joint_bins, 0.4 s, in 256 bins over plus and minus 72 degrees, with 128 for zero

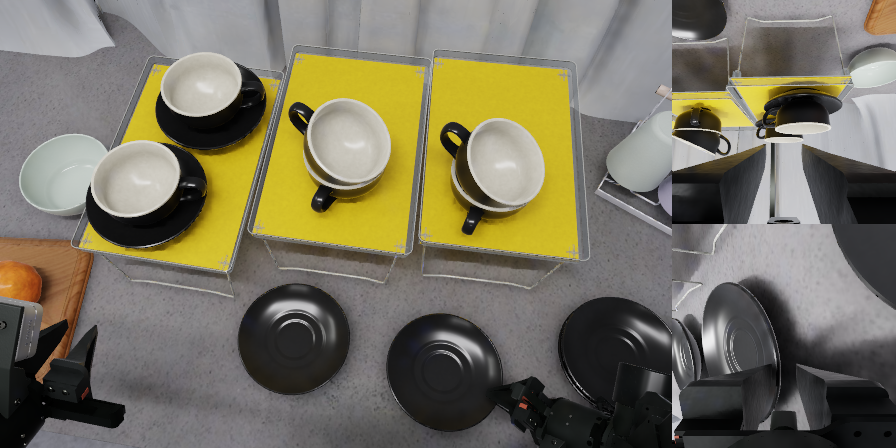R joints -17 128 19 40 -43 -159, 243 -209 22, 42 58 -70, -34 -62 -71, 22. L joints 9 41 25 -17 14 10, 276 241 261, 80 -16 -57, 21 98 1, 28. Camera 149 -9 752, 43 1 -90, -2 -100 -2

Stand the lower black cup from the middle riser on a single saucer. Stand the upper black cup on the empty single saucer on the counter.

128 127 129 126 128 128 64 128 128 128 128 128 128 80
